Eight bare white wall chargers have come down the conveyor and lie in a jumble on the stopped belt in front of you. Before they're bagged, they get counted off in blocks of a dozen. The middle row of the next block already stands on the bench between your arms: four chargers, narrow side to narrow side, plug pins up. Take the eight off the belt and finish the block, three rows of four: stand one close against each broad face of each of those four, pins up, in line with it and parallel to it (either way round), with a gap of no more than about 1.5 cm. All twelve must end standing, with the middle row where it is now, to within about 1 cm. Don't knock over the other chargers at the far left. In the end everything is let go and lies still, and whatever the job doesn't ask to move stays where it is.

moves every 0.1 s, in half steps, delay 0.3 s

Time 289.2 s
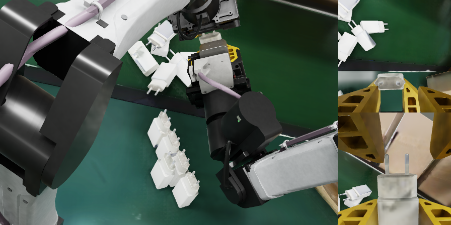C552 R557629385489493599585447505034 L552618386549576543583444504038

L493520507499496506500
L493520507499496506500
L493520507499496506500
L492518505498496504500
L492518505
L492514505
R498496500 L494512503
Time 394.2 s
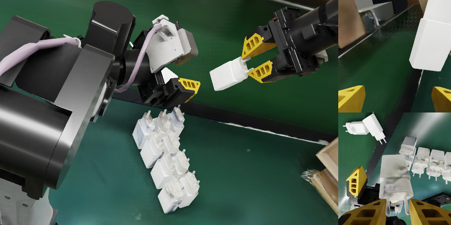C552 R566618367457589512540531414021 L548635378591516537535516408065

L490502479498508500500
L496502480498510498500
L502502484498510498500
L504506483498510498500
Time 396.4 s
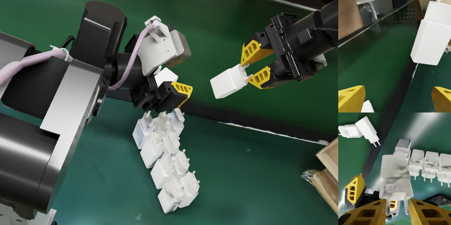C552 R567621365461592508541525412021 L545636375590522538537509407065

R508584459475504471490 L496488553478460504500
R505564469479504476490 L497482545484468502500
R498570478479504478490 L493484549484466502495
R491580487479504478490 L494488551478462504495
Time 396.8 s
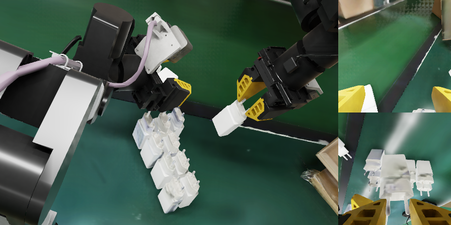C552 R570631357471596497542510410021 L544640378584531545548498412065

R490574485482504482490 L494490553474458505495
R498558482484506486490 L492490557474456505500
R508534483489506489490 L491494559474454505500
R512526483491504491490 L491500559473452507500
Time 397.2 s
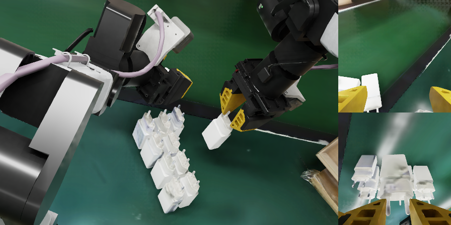C552 R566641356479597491543500410021 L543642382573543553563488423060

R512526483491502491490 L490504557471452507500
R512524483491500491490 L491504559473450507500
R512524483491500491490 L491502559473450507500
R512524483491500491490 L490502557473450507500
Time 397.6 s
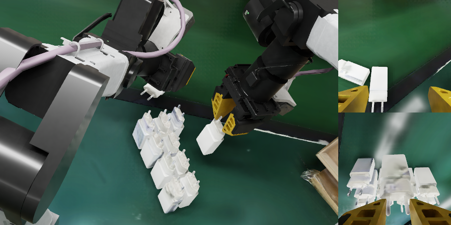C552 R565644356481598489541498409021 L542644387559556557577480440058

R511518487491500493490 L490502557474452505500
R507512493494500497490 L490502557476452505500
R506506495 L490504555475452507500
R504502496 L492504553475452507500
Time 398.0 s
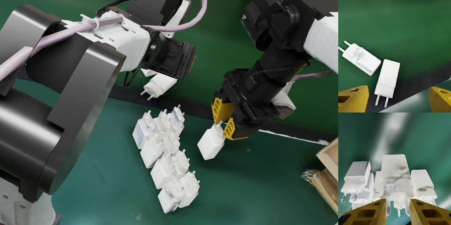C552 R565645355483598488541496409021 L540646392545569556588476459058

L494504555477452507500
L494504553477452507500
L494506553477452507500
L494508553477452509500
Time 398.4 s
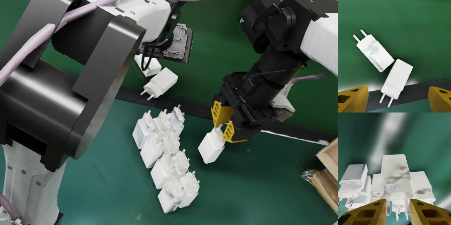C552 R566647354484598486541493409021 L538648398528582549596476486058

L496508553477454509500
L494510553477454509500
L494512551477454509500
L495516549479452508500
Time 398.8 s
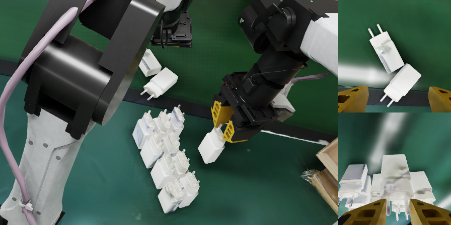C552 R566647354484598486541493409021 L536650403514592537598481511058

L495528543479452510500
L492536537481454510500
L491536531487464508500
L491534527495472507500
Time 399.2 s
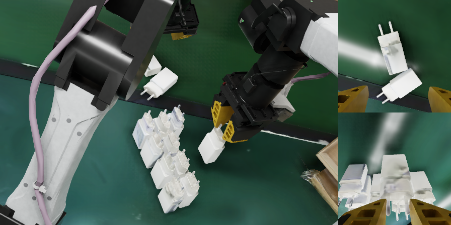C552 R566647354484598486541493409021 L536651407503598521594490532058

L490528521499478506500
L490528519499482506500
L488530517497484506500
L488532515497486506500
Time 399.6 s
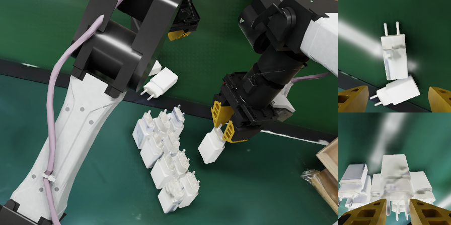C552 R566647354484598486541493409021 L537655409498599512589496546058

L488528515497488506500
L490526515499490506500
L492526517501492506500
L492524515501492506500
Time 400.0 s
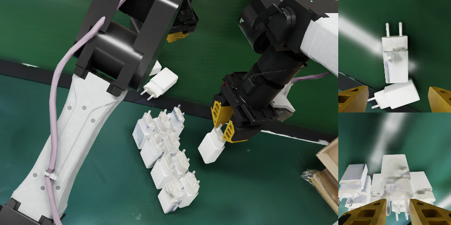C552 R566647354484598486542493409021 L536658409497600509587498550058

L491522513501494506500
L491520513501494506500
L489518513501494506500
L489520513501494506500
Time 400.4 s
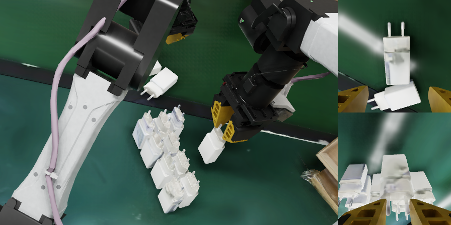C552 R566647354484598486542493409021 L536659409496600508586499551058

L491520513501494506500
L491516513503494506500
L493506511
L497498508
L499496506
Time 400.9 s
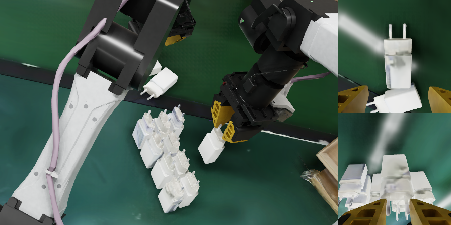C552 R566647354484598486542493409021 L536661410495600507585501552058

L500498504
hold
hold
hold
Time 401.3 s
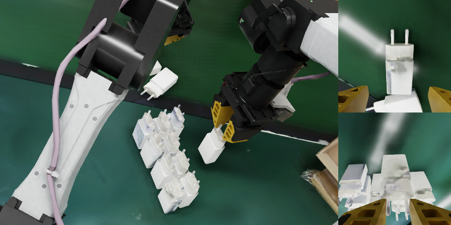C552 R566647354484598486542493409021 L535661411493599509584501554058

hold
R489504505 L500518500
R477508509502500500490 L500534502
R465516514504502502490 L496554496
R460520517 L492562487490500503500
R464518516502504504490 L492556485488500503500
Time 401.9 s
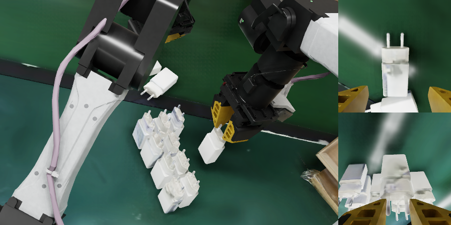C552 R566647354485598485542493409021 L536662413494599512584499554058

R469518511 L492550483490500503500
R471516509 L494542485492502501500
R471514509 L494536483492502501500
R477512507 L494530485492502501500
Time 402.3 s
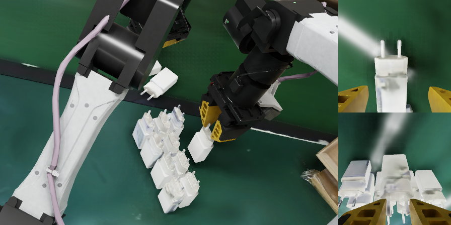C552 R561650355485598486543494410021 L535668414494599512584498554058

R479512506 L496526484492502501500
R477512507 L496526484492502501500
R479512506 L496526482490502501500
R482514504 L496526480490502503500
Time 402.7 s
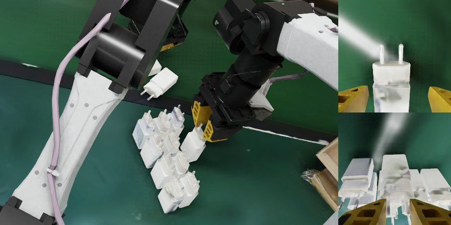C552 R558651356484598486543494410021 L535671414494599512584498554058

R487514506 L496524480490502503500
R488512503 L498520482492502501500
R488510503 L498518482492502501500
R488506503 L498518482492502501500
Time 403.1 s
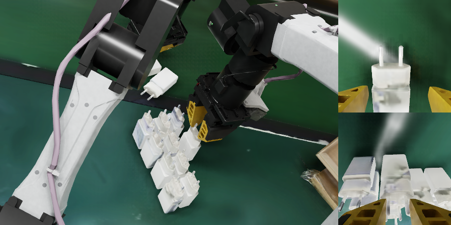C552 R557653356484598487542494410021 L535672414494599512584498554058

R488506503 L498514486494502501500
R490506503 L501510490
R490504503 L501506494
R492504501 L502502496
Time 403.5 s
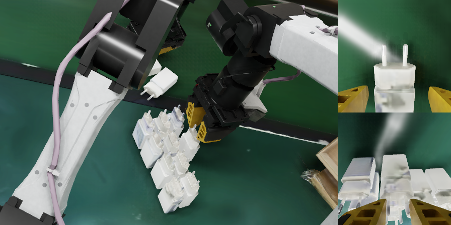C552 R556653356484598486542494409021 L535673413494599510584500554058

R494502501
hold
L502498502
L502496502
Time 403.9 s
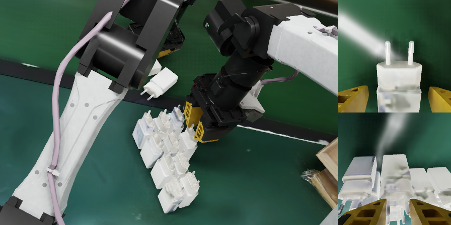C552 R555654357484598487541495409021 L534674412493599508584501554058

hold
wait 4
R500504502 L500496502500500500460
R502510502 L500496502500500500460
R502508500500500500514 L500496502500500500463
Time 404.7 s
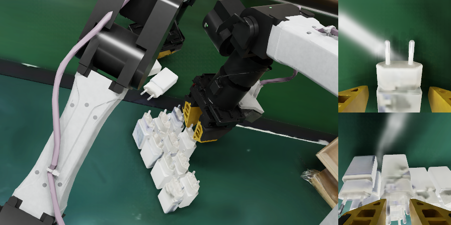C552 R555654357483598487541495409021 L534674412494599508584501554058

R502506498500500500506 L500496504500500500467
L502496504502500500467
L502496504502500500467
L500496504
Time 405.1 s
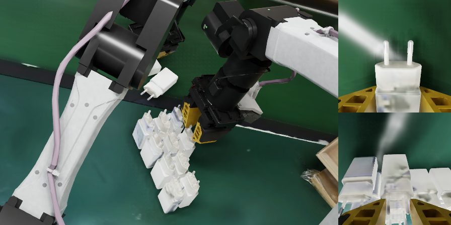C552 R555655357483598487541495409026 L534674412494599508584501554034

L500496504
L502496504
R503480506504500502500 L502476504504500500490
R503462510506500503500 L500456504506500499490
R506430513508498503516 L500424496508502499490
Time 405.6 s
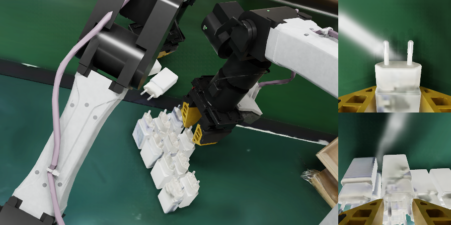C552 R555656357483598487541495409027 L535674412494599509584500554034

R508400517513498505516 L497392490510504499490
R505382526519498508521 L496366484518512500490
R509378523521498510513 L497346488530520499490
R512382521521498512507 L496348478538530500490
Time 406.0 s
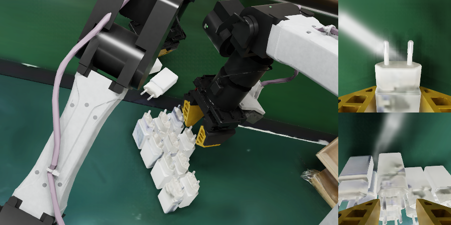C552 R556652356484598485541492409038 L534671410493600506584503554034

R512388519522498514500 L496370460537536504490
R510406515524498513500 L499406456535540506490
R507420511524496513500 L501430458533542508490
R507432507522496514500 L499446456531542511490
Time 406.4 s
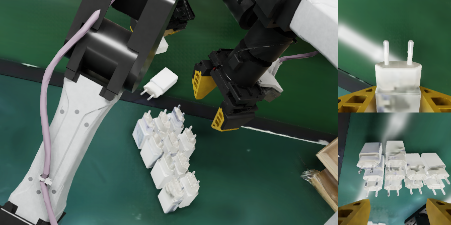C552 R556637357481598490542498409055 L533651408496598520589495546034

R509436507520498514500 L501450456531542511490
R509436505520498514500 L503450455533542508490
R507436505522498514500 L503450455533542506490
R506436503521498512500 L503454453533544506490
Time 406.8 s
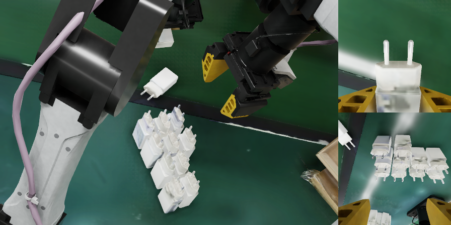C552 R557628359476597497542507410055 L535641403501592538596489525034

R506438503519498512500 L505458453533544506490
R507440505519498512500 L509464453533544506490
R507442505519498512500 L513468450531546507490
R506442503519498512500 L511474453531546507490
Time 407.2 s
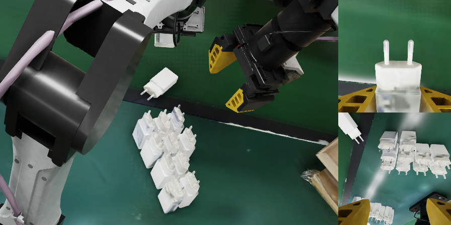C552 R557623359471596502542515410055 L536634399510583554599487502034

R506440501520498514500 L511478453531546505490
R506440503520498514500 L511486453531544505490
R504438504520498514500 L511490453531544507490
R505438506520498514500 L511496453531544507490
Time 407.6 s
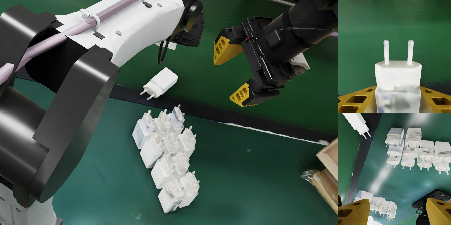C552 R557619359467594507541521411055 L537628394521572566597490480034

R504440504519498512500 L511498453531546507490
R506440503521498512500 L513500450531546507490
R506440503524498513500 L515502450531546507490
R503452506524498513500 L511506453531546505490
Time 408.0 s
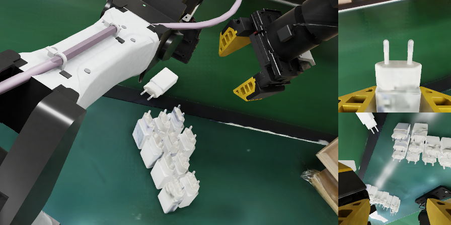C552 R556614360462592511540527412055 L538626389534560573592498460034

R495466511524498513500 L509508453531546505490
R491490507519498512500 L511512451531546505490
R488514503511498509500 L514510448533548504490
R492514499507498505500 L514510448533548504490
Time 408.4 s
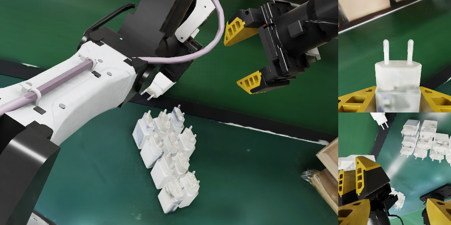C552 R556610361457589518539536415055 L540626383548548573581508442034

R496504496 L514510448533546504490
R497492494 L511508456525536503490
R499486494 L511508458521532504490
R499484494 L508504461520530502490
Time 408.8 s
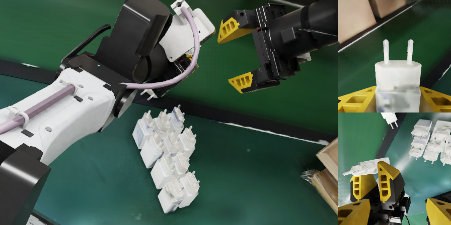C552 R554613363454586522538542417055 L542627378562536569567520429034

R499484494 L506504461522530500490
R499484494 L504504465516524500490
R499484494 L506508465516526500490
R499486494 L506506465520530500490
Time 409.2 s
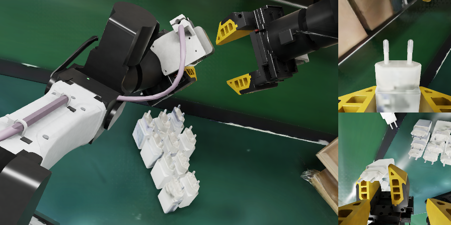C552 R554614363454586522538542417055 L543627375572530563556530423034

R500492496 L504508465520528500490
L504516467514524502490
L505518471508520503490
L502518478504514502490
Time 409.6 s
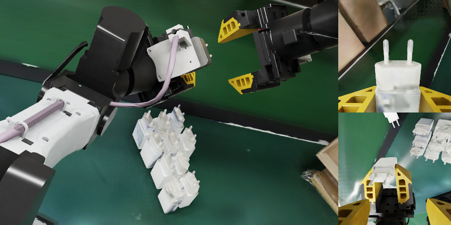C552 R554612362453585524538544418055 L544626372578523558547538421034

L500514482502510500490
L498516484500506500490
L496516486
L497516488
